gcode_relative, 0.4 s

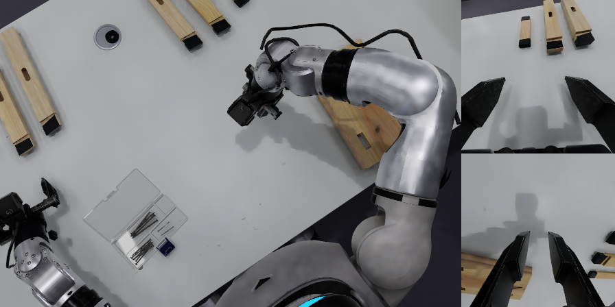R 289 -168 73, 2 17 -98, 98 20 5, 25. L 415 278 32, 84 -1 -53, -8 -99 -10, 85. Camera 142 -9 773, 14 -10 -98, -58 -81 0

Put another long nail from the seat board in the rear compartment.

T1 G91 G1 X-10.0 Y-54.7 Z-0.7 A-1.9 B0.8 C1.1 S26.1
